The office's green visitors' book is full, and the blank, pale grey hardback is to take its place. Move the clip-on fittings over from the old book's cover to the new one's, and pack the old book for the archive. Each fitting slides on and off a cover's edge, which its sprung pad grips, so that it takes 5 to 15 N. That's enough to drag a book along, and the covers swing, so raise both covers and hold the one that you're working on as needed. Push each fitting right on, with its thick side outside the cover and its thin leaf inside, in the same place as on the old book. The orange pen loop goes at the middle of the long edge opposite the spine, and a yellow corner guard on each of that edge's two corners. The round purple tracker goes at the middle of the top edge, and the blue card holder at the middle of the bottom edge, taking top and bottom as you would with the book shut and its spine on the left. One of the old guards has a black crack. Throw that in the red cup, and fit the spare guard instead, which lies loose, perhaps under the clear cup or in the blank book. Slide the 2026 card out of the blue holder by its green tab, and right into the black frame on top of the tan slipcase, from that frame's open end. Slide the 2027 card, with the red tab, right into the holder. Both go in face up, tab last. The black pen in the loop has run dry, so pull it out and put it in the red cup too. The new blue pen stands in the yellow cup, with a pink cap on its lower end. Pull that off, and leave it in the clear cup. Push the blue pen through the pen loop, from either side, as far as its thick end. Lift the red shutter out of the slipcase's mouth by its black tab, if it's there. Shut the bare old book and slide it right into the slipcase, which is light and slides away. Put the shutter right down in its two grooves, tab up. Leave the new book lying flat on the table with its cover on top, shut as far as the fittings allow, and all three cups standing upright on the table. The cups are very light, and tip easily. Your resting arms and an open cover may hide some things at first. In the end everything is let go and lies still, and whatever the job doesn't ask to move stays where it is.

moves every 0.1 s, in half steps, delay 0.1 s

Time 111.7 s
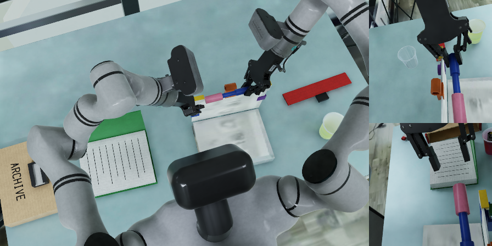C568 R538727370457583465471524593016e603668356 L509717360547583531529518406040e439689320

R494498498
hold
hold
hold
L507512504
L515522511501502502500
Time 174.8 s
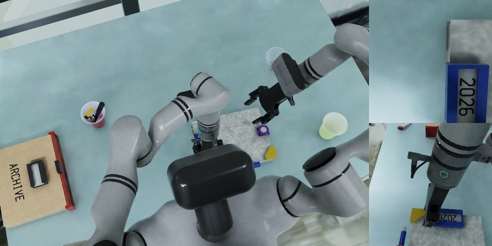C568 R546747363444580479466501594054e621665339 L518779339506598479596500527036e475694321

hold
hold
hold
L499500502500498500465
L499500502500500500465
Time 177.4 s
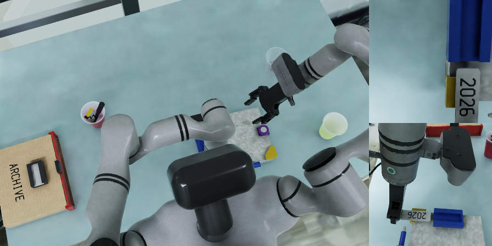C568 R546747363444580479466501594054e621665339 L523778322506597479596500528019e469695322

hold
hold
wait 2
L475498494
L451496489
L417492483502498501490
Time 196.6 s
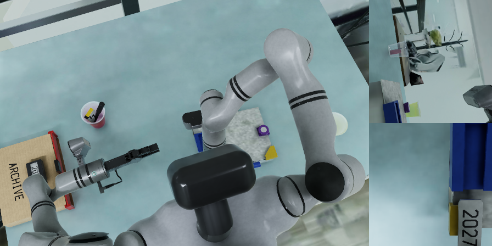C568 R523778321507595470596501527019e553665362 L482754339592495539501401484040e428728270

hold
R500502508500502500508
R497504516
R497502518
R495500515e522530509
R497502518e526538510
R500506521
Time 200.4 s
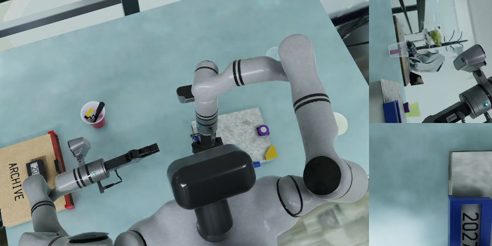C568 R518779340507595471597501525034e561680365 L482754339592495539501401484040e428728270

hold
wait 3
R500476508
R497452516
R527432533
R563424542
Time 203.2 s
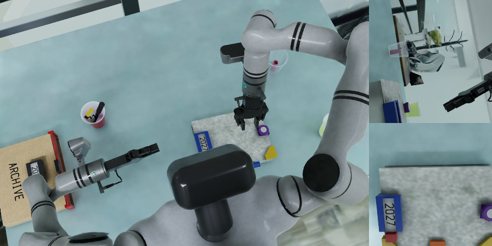C568 R545751355507595470597501526034e587662362 L482754339592495539501401484040e428728270

done
